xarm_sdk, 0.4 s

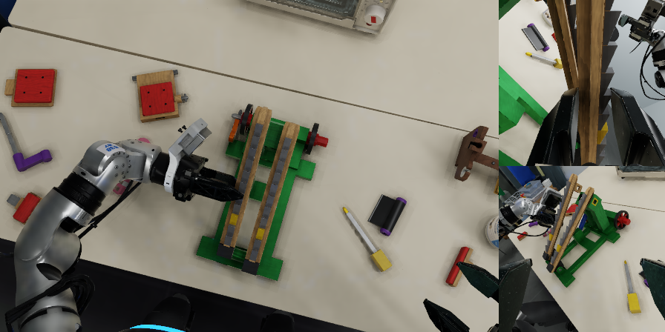R 205 -273 219, 52 81 -25, 67 -58 -46, 81. L 282 10 114, -7 -100 2, -55 5 84, 24. Camera 143 -40 808, 25 6 -97, 23 -97 0
right.set_servo_cartesian([204.7, -273.3, 218.6, -118.4, -58.2, -8.0])
right.set_gripper_position(842)
left.set_servo_cartesian([282.5, 10.1, 114.4, 88.9, -33.2, -3.6])
left.set_gripper_position(246)

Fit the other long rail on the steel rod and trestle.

right.set_gripper_position(849)
left.set_servo_cartesian([275.4, 10.7, 108.6, 89.2, -33.5, -3.7])
left.set_gripper_position(0)
